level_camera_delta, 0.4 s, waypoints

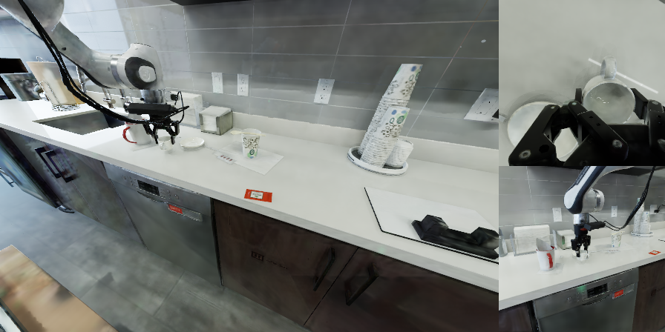R -363 306 662, -1 100 -2, -100 -1 -6, 63. Camera 359, 2 53 85, 100 -4 0

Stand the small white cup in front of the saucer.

R495507482501502499460
